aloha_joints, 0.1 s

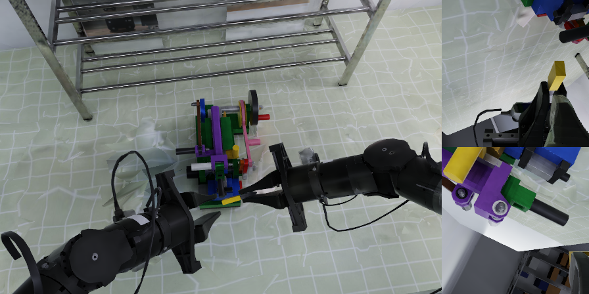R joints 21 95 -51 81 47 32, 284 -16 138, 11 85 -52, -89 -15 -43, 7. L joints -30 73 -42 -55 23 -79, 262 55 168, 42 -64 -64, 89 16 42, 23. Camera 92 59 676, 47 -7 -88, -14 -99 0
[-0.528, 1.275, -0.735, -0.960, 0.410, -1.376, 0.23, 0.369, 1.659, -0.882, 1.405, 0.818, 0.554, 0.07]

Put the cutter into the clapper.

[-0.527, 1.277, -0.722, -0.975, 0.408, -1.362, 0.22, 0.369, 1.656, -0.884, 1.408, 0.825, 0.556, 0.00]
